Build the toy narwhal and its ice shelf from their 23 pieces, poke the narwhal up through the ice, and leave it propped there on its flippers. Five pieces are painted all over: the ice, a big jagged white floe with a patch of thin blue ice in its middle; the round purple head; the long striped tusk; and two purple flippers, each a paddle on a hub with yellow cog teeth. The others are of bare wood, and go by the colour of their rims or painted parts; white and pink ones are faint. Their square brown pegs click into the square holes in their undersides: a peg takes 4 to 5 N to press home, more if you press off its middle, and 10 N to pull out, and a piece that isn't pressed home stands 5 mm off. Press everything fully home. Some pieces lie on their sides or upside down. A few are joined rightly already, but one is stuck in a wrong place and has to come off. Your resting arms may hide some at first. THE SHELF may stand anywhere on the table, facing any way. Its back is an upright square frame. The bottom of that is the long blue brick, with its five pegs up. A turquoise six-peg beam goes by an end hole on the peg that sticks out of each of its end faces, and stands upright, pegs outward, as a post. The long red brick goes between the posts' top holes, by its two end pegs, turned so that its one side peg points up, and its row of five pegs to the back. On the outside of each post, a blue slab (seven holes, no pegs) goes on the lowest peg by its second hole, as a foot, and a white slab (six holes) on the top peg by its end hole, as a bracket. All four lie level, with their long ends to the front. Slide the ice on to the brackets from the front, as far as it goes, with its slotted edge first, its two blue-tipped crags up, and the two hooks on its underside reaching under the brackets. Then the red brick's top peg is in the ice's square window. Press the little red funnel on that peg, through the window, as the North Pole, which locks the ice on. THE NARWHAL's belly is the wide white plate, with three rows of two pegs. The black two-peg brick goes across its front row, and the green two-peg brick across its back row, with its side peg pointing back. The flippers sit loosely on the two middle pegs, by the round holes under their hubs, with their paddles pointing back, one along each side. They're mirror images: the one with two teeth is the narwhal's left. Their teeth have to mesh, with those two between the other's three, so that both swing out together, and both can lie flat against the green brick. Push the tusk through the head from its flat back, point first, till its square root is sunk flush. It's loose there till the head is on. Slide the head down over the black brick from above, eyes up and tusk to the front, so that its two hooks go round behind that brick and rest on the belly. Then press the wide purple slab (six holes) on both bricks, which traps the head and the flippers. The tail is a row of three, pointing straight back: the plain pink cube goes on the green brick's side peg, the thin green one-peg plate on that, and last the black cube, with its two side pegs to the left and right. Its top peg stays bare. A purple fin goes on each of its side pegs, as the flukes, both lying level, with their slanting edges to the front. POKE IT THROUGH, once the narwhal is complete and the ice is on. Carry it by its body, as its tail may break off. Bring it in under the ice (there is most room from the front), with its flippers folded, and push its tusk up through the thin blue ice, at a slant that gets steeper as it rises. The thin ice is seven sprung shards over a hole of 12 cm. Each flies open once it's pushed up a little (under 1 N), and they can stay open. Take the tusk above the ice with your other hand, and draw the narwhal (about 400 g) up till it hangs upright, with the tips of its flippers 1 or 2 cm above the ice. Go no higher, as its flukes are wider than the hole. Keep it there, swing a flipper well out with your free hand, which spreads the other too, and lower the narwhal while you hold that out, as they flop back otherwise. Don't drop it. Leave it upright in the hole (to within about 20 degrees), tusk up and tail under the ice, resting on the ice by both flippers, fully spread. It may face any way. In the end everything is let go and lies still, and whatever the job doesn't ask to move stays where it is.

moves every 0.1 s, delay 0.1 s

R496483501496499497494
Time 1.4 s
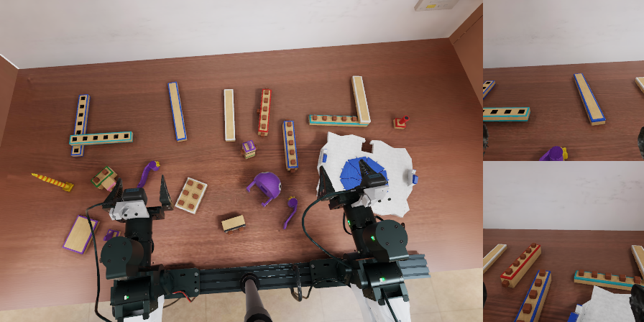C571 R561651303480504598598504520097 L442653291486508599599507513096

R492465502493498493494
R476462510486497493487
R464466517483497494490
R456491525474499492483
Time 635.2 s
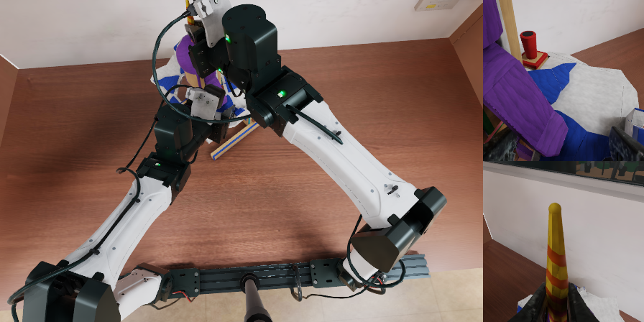C571 R475598353436517575576501565011 L489639337543531585589500455058

R493521505497500497490 L500498501
R494518504497500497490 L500498501
R494517504497500497490 L500497501
R494517504497500497490 L500497501
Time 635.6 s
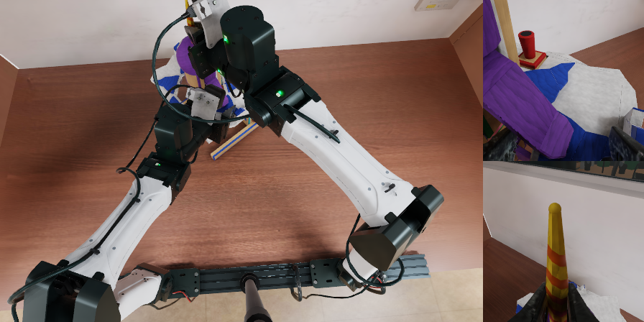C571 R475599353436518575576501565011 L489639337543531585589500455058

R494517504497500498490 L500497501
R494517504497500498490 L500497501
R494517504497500497490 L500497501
R494517504497500497490 L500498501
R494517504497500497490
R494517504497500498490
R494517504497500498490
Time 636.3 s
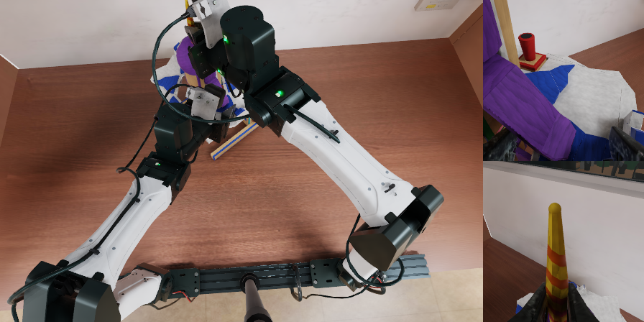C571 R475600353436518575576501565011 L489639337543531585589500455058

R495514503497500498490
R496511502
R496510502
R496509502
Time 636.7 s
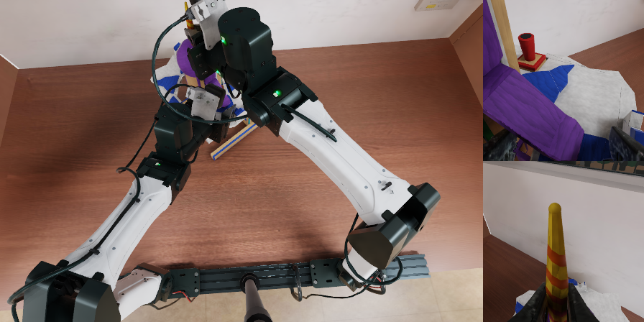C571 R474601353436519575576501565011 L489639337543531585589500454058

R496509502
R496509502
R496509502
R497507502
R498503501
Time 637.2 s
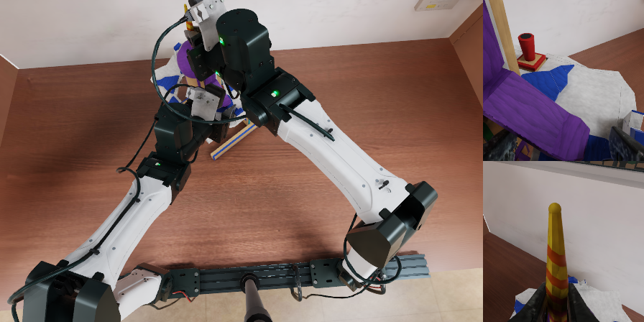C571 R474604354437522574576501565011 L489639337543531585589500454058

hold
R499496499
R499496499
R499497499 L488494492501497501500
R498498499 L477488484501493501500
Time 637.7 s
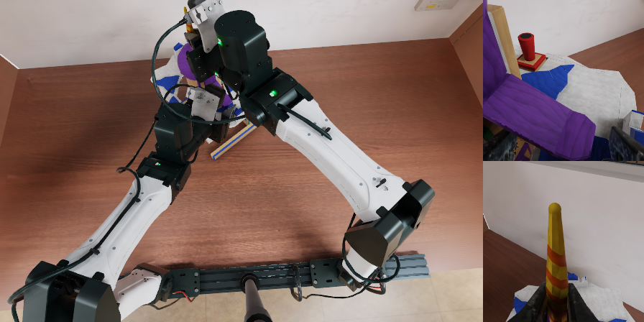C571 R473604354437522574576501565011 L489639337543531585589500454058

R498498499 L470483478502492501500
R499500501 L468474483505495500500
L469472491505498499500
R500501502 L474480496503500499500
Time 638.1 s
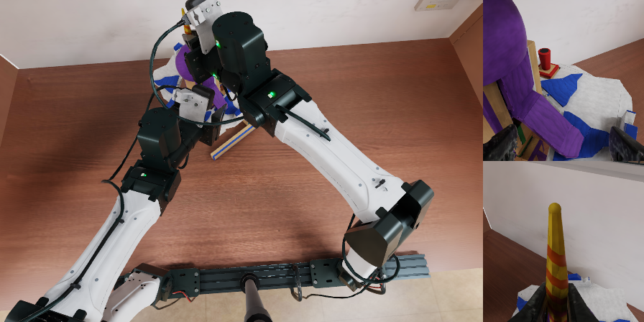C571 R472604353436522574576501565011 L481630332538528588592502460058

R500502502 L474480497502503499500
R500503502 L470477496503503500500
R499504502 L465477495503503500500
R499507502 L465478494503504501500
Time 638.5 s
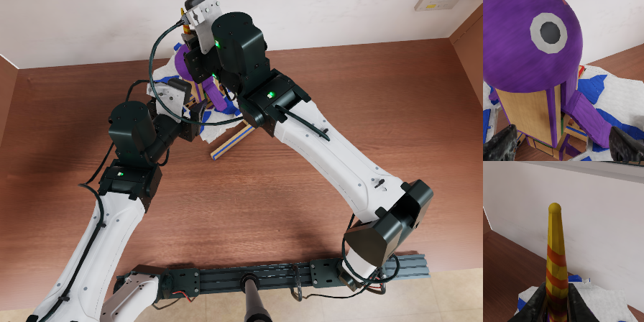C571 R472604353436521574576501565011 L470626333536528589592502461058

R502502500500501501490 L483497494500506500500
R506498498501501501490 L501513494498507500500
R507495497502501502490 L511523494496507500500
R507498497502501502490 L507523495495505500500
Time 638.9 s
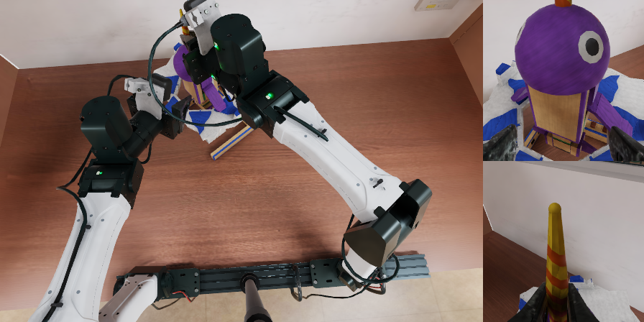C571 R471605353436521574575501566011 L465624333539527588591503459058

R508498497502501502490 L505522495495503499500
R508499496502501502490 L504518495496503499500
R508498496503501502490 L503517494496502499500
R508496497502501502490 L503516494496502499500
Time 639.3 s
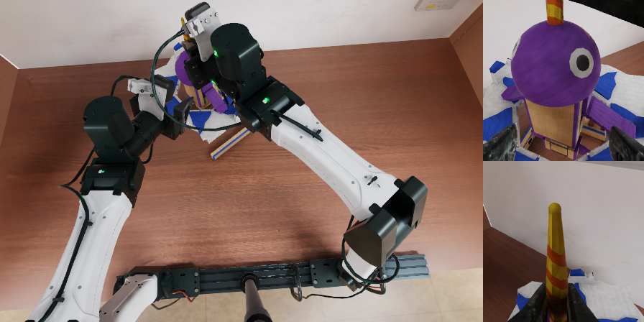C571 R471611354436522573575501566011 L466626333540528587590503457058

R507494497 L502516495496502499500
R506493498501501501490 L502516495496502499500
R506496498 L502516495496502499500
R505498499 L502516495496501499500
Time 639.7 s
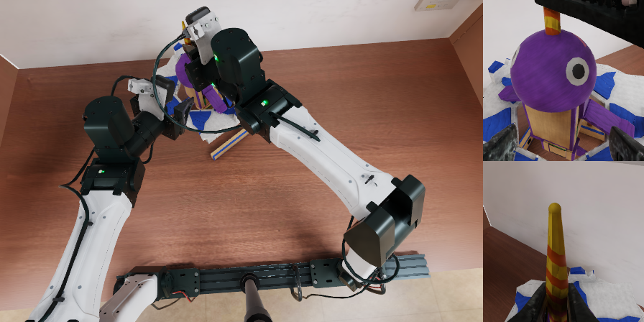C571 R471612354436521574575501566011 L466626333541528587590503457058

R505499499500501500490 L502516495496501500500
R505501500 L501512496497501500500
R504503500 L501510496
R504503500 L501510496
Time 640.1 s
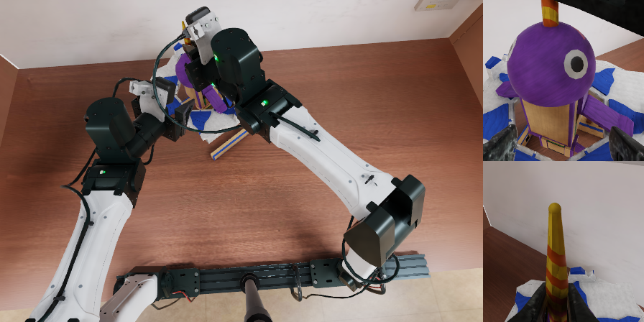C571 R471612354436521574575501566011 L466627333541529586590502457058

R504503500 L501510496
R504503500 L501510496
R504503500 L501510496
R504503500 L501507497
R504503500 L501503498
R503503499 L500502499
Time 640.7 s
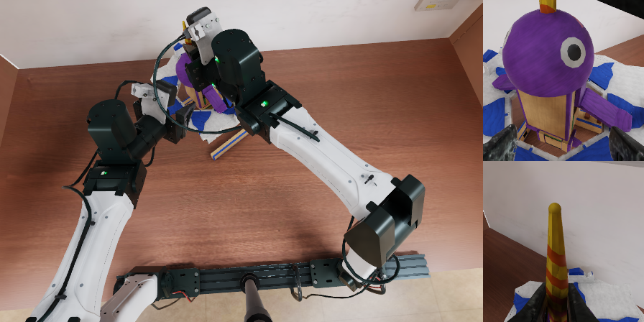C571 R471611354436520574576501565011 L467629332541531586590501456058

R503503499
R503503500 L500502499
R503503500
R503503500
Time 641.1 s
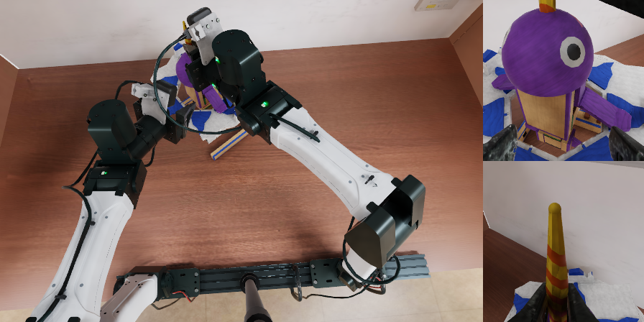C571 R471611354436520574576501565011 L467630332542531586590501456058

R503503500
R503503500
R503503500
R502503499
R501503499
R501503499
R501503500
R501503499
R501503499
R501503499
R500502500
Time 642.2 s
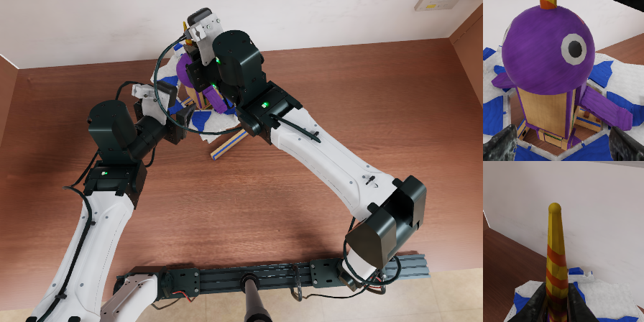C571 R471612354436520574576501565011 L467630332542531585590501456058

R500502500
R500502500
R500502500
R500502499499500499539 L492493489501499500538
R500502499499500499539 L483487478501498500538
R500502500499500499526 L482482476503498500519
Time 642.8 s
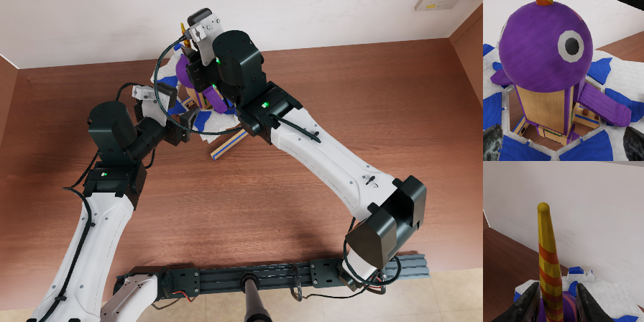C571 R471612354436521574576501565048 L465630329541533585590499457095

R509496489 L491484487504499500500
R518491478 L502496497501502500500
R525485470 L506507503
R520484477 L506507504
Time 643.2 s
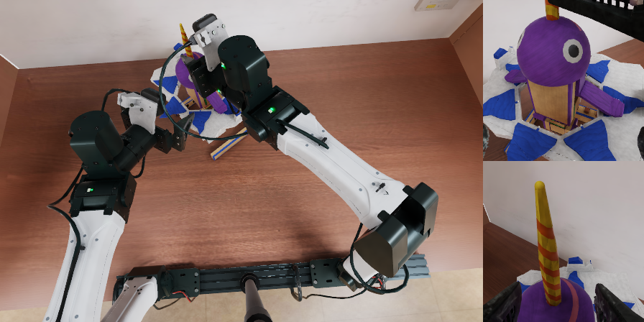C571 R477610348436522574576501565049 L463626325541530586590501457095

R518489479501500501524 L503506504
R517498480499500499524 L502503503
R512503485499500499511 L501502503
R511498486499500499524 L501502503
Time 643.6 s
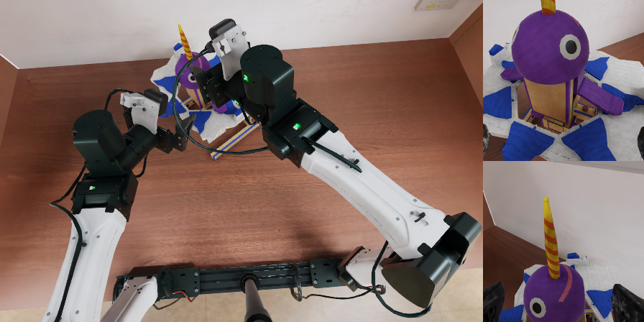C571 R483606341436520574576501565072 L464627326541531586590501457095

R510498488499500499524 L501502503
R509499488499500499512 L501502503
R508499489 L501502503
R505502492 L501501502
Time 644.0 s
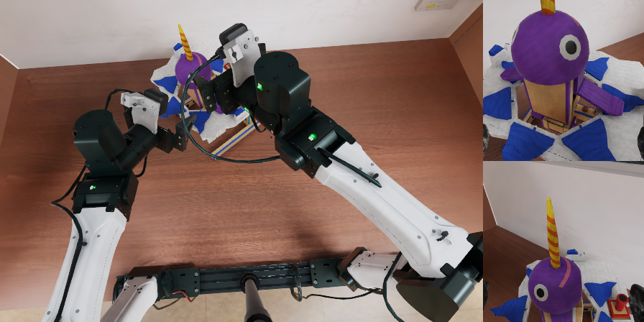C571 R487603336436519574576501565096 L464628326541531586590501456096

R500507498
R496512503
R494515505498500498500
R493515506498500498500
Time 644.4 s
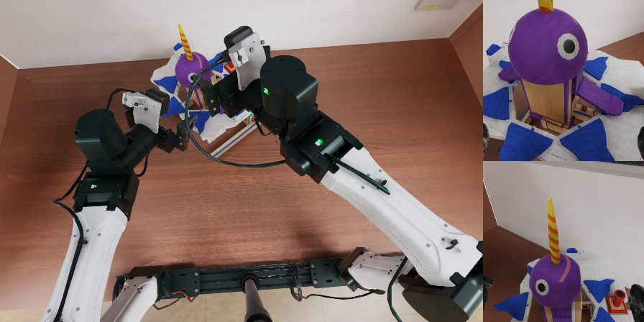C571 R488603335436519574576501565096 L464628326542531585590501456096

R493514507
R492515507
R492516508498500498500
R492517508497500498500
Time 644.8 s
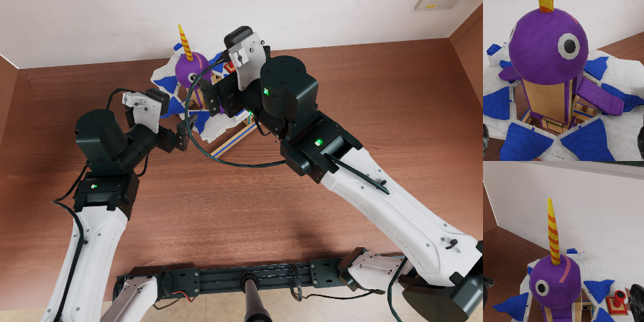C571 R488602335436518574576501565096 L464628326541531586590501456096

R492518508497500497500
R492517507497500497500
R492516507498500497500
R493515507498500498500
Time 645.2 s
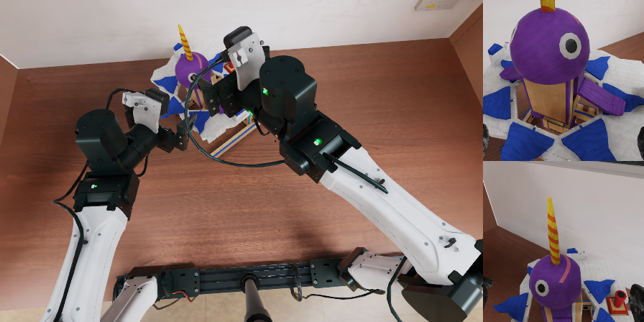C571 R488603336436519574576501565096 L464628326541531586590501457096

R493515507498500498500
R493516507498500497500
R493516507498500497500
R493516507498500497500
R493516507497500497500
R493516507498500497500
R493516507498500497500
R493516507498500497500
R490507509500500497500
R488499512503500497500
R489501510502500497500
R492503507
R494505505500500498500
R495508504
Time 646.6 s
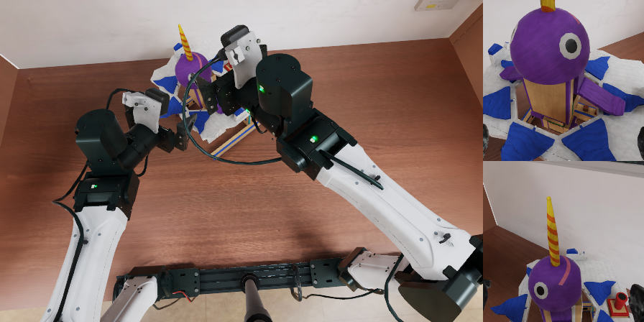C571 R487604337436519574576501565096 L464628326541531586590501457096

R496511503498500498500
R497514502497500498500
R496513502
R496512502
R496510502
R496510502
R496510502
R496510502
R496510502
R496510502
R497509502
R497509503
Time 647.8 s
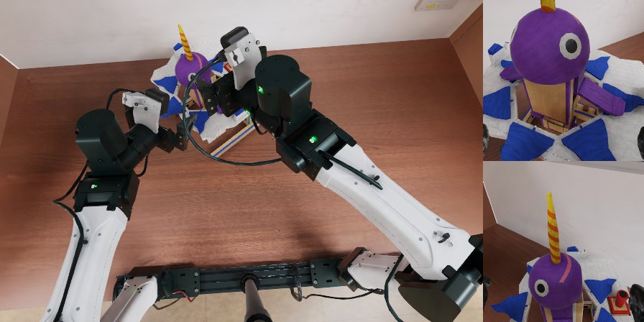C571 R487605336436520574576501565096 L464628326541531586590501457096

R498507503
R498506503
R498505502
R498505502
R499505502
R498505502
R498505502
R499505502
R499505502
R499505502
R499505502
R498505502
R499505502
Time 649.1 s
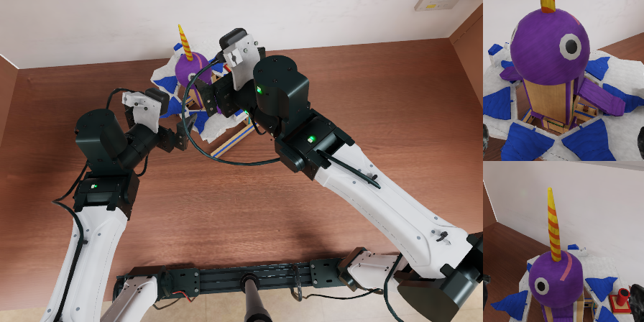C571 R486606337436521574576501565096 L464628326541531586590501457096

R499503502
R499502501
hold
hold
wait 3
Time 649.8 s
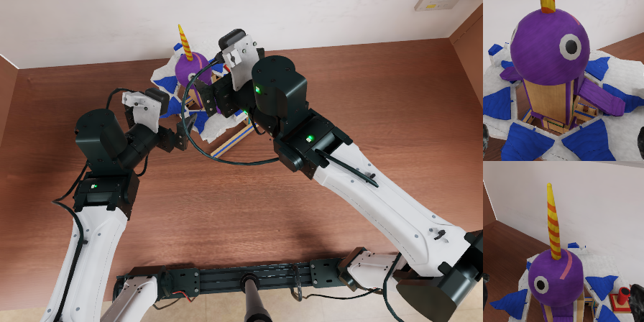C571 R486607337436522574576501565096 L464628326541531586590501457096

hold
hold
hold
hold
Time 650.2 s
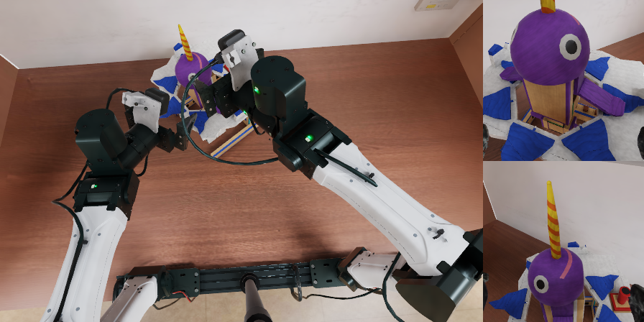C571 R486607337436522574576501565096 L464628326541531586590501457096

done
